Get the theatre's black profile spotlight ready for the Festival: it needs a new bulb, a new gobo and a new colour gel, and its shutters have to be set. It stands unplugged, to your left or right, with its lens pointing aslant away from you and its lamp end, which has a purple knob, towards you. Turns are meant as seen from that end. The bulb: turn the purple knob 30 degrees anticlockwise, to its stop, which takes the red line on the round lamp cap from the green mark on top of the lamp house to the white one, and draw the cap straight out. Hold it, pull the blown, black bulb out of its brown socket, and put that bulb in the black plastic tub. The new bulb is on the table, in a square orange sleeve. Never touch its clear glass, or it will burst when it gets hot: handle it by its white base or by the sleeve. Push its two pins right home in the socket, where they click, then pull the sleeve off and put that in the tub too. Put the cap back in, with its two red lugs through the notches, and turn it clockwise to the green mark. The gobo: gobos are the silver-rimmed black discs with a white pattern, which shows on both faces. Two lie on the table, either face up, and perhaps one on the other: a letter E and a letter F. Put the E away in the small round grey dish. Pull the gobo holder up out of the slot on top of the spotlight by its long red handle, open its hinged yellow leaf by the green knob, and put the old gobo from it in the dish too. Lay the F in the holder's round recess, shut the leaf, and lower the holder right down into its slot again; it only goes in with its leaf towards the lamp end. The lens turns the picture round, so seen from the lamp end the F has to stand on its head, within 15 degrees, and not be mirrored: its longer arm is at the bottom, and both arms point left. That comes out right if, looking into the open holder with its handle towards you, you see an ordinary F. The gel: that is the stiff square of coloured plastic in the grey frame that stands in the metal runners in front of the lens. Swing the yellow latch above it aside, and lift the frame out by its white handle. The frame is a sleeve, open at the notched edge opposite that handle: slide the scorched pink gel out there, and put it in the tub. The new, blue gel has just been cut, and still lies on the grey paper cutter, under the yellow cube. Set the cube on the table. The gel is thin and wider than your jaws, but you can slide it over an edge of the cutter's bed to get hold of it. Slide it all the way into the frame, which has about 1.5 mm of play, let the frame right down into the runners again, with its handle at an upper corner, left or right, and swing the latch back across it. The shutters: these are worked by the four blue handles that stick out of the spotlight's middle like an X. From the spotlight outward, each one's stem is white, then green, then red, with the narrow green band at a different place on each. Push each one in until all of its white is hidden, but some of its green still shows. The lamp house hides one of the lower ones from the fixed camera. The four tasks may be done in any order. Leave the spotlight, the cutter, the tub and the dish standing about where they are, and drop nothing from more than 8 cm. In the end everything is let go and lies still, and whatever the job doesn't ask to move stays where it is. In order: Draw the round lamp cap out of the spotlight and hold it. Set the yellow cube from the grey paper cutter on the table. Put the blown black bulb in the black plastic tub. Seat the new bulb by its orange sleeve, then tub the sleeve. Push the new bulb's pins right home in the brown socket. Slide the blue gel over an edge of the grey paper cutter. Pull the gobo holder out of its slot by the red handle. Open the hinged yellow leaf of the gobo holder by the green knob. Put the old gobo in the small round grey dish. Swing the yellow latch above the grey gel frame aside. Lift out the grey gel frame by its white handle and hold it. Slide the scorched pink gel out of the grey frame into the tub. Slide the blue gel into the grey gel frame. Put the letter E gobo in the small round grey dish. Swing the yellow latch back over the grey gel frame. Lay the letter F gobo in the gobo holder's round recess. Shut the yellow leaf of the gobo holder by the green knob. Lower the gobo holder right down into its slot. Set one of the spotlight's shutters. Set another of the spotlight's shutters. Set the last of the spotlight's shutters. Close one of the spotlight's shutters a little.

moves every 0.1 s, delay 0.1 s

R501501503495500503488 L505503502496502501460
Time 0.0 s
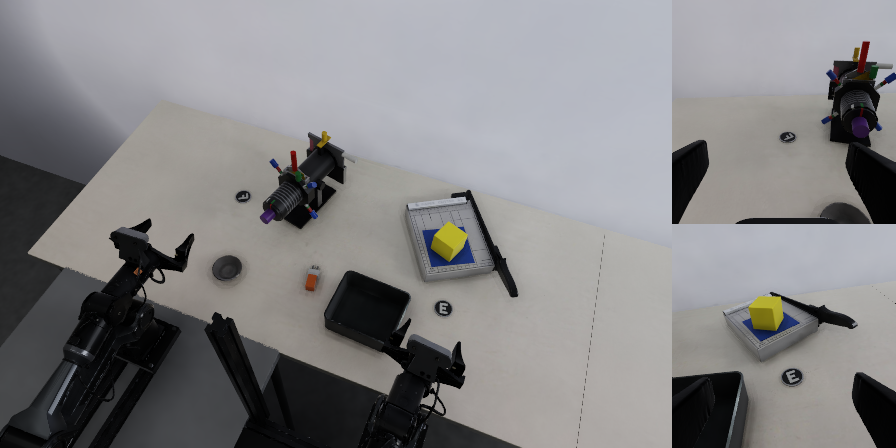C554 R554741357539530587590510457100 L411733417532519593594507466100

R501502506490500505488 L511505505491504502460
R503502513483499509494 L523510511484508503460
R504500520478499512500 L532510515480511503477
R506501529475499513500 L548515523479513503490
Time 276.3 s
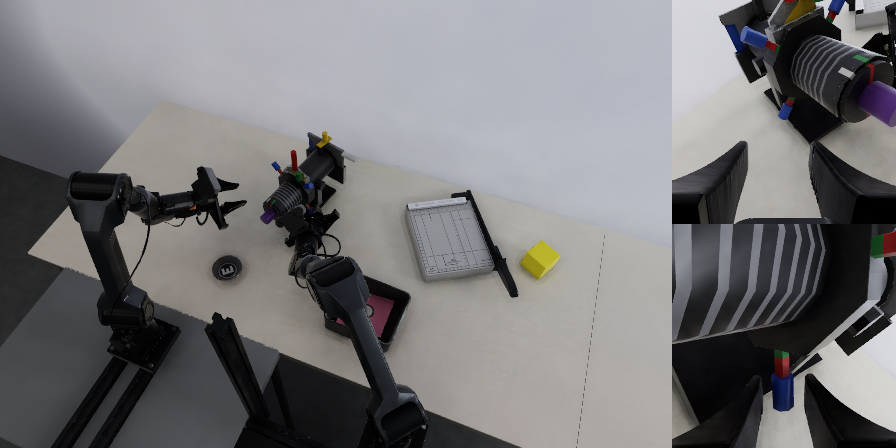C554 R489774460501534594582445519029 L443756460576541551540531414049

L500500500500500500506
hold
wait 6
R500501496
R500499492
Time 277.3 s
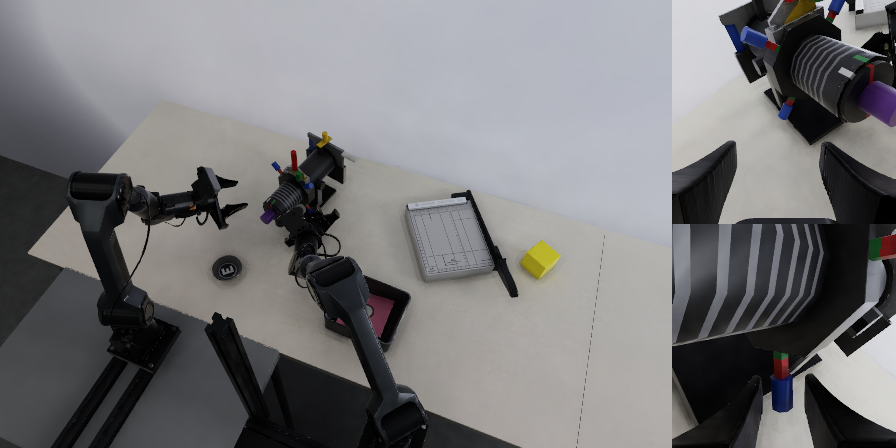C554 R489774460501534594582445519029 L443756460576541551540531414059

R500496484
R500492479500501499500
R501482468499502497500
R502474459497503494500
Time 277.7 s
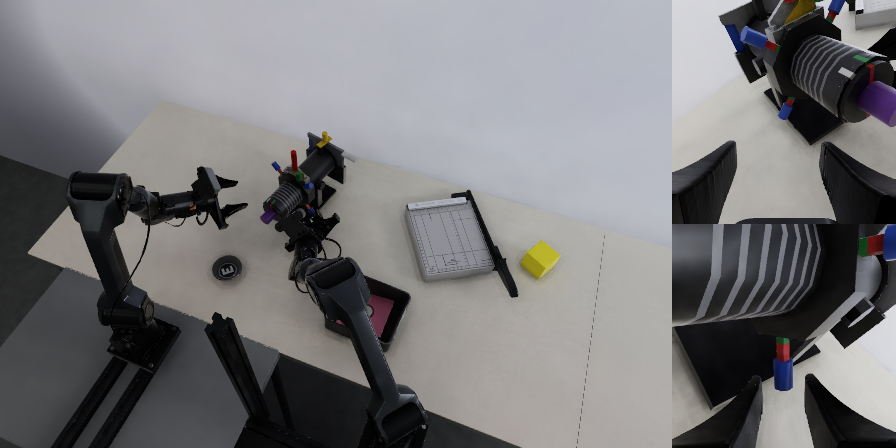C554 R489773454501535593581445520029 L443756460576541551540531414059

R504465449495503491500
R504460445494503489500
R505466452495502491500
R505475462495502493500
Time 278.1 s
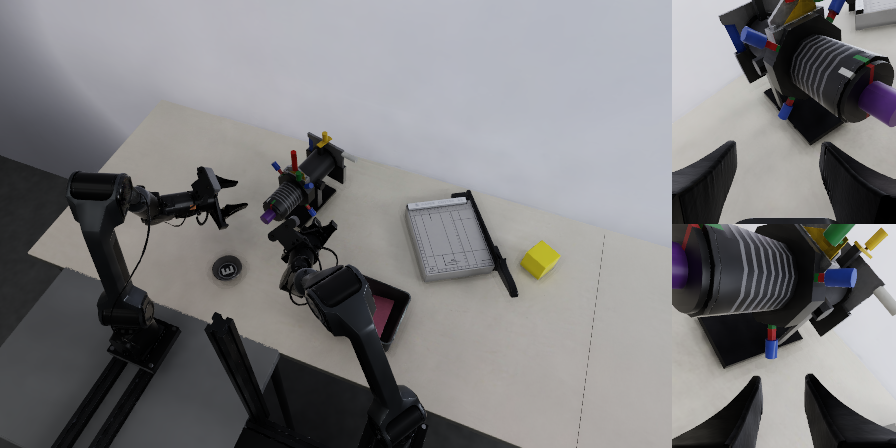C554 R489760438506540592576439521029 L443756460576541551540531414059

R504488478497501496500
R504497490498502497500
R503502497
R503502499
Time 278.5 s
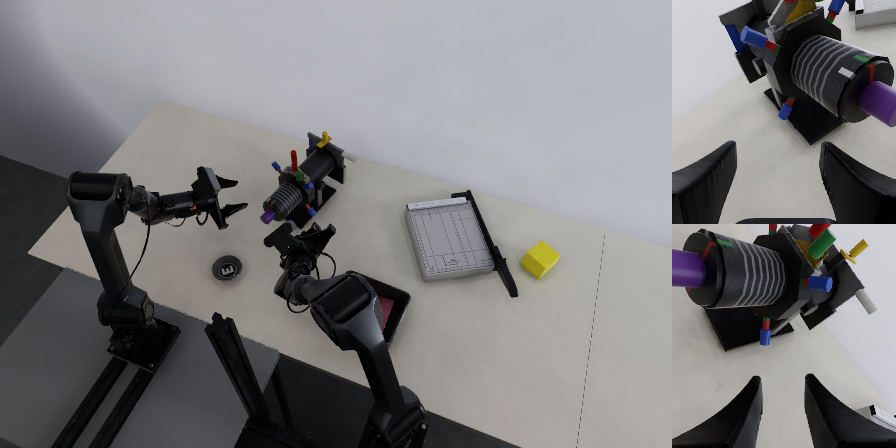C554 R489755431508542590574437522029 L443756460576541551540531414059

R502501499
R502501500
hold
hold
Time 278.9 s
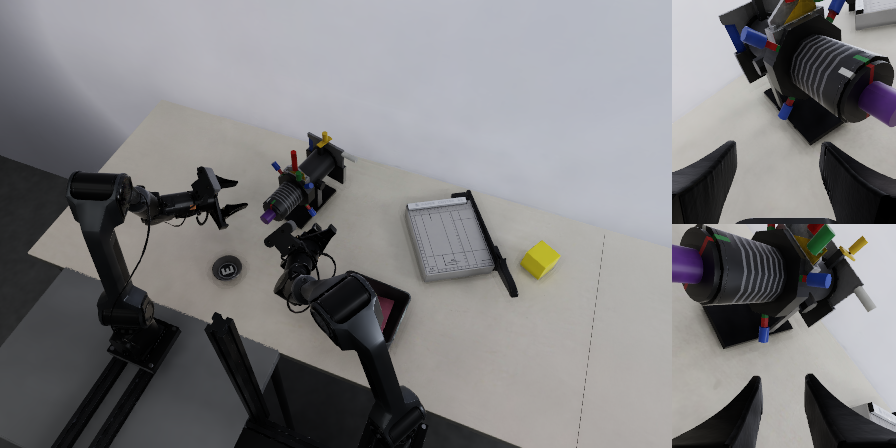C554 R490755431509542590574436522029 L443756460576541551540531414059

hold
hold
hold
hold
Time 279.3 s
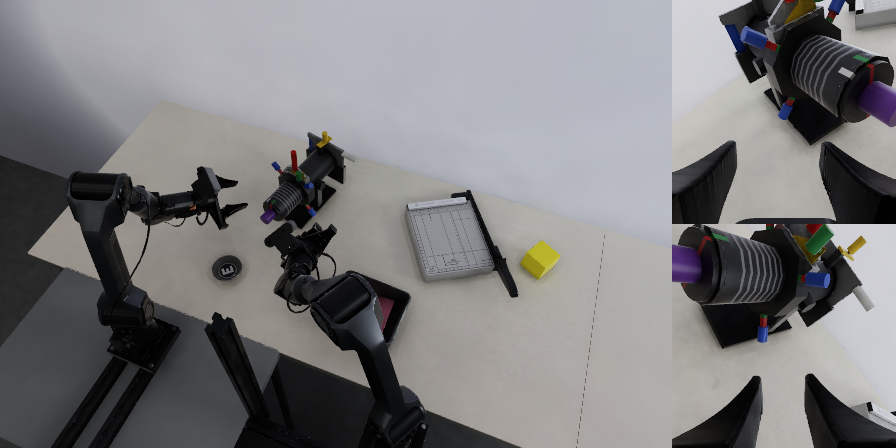C554 R490755431510542590574436522029 L443756460576541551540531414059

hold
hold
hold
hold
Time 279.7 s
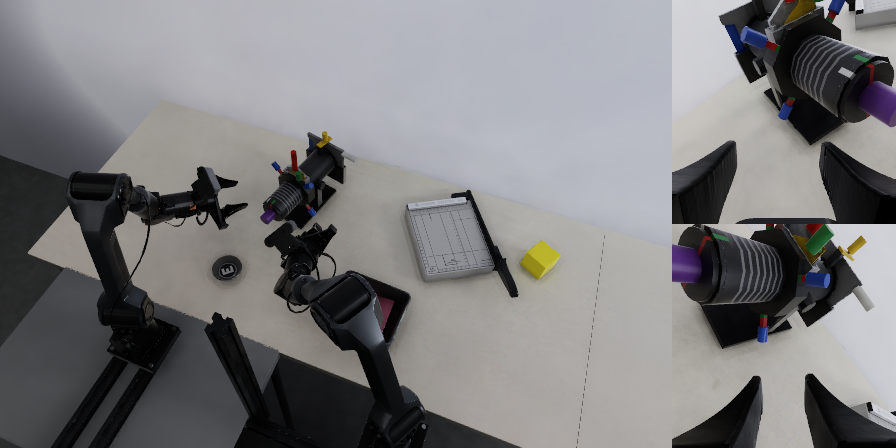C554 R490755431510542590574436522029 L443756460576541551540531414059

hold
hold
hold
hold
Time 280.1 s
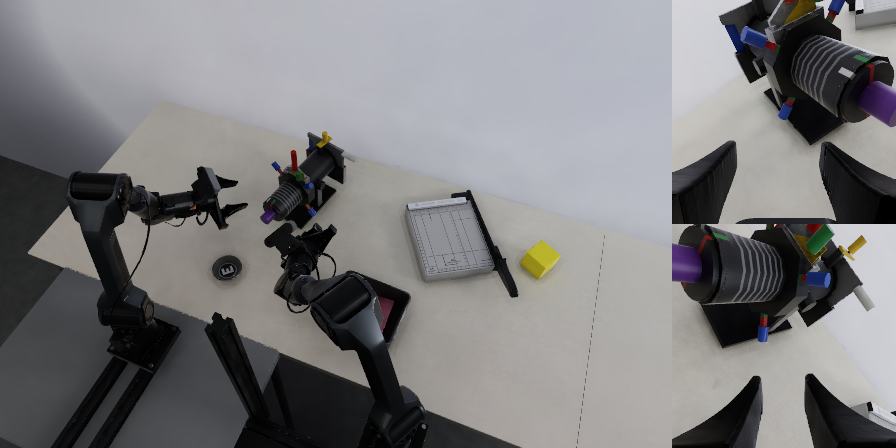C554 R490755431510542590574436522029 L443756460576541551540531414059

done
